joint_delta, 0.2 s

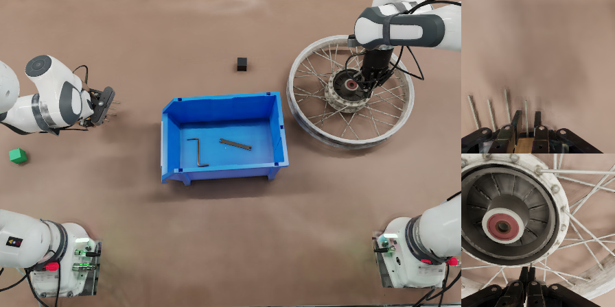R joints 5 17 5 -119 -1 111 2, 455 -442 114, -41 -8 -91, 18 -98 0, 2. L joints -15 11 2 -152 -20 169 118, 428 462 24, 6 -2 -100, -94 34 -6, 16. Camera -81 4 1065, 33 1 -94, -1 -100 -1

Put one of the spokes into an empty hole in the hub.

R499493500486501511500498 L513531484513478517523499
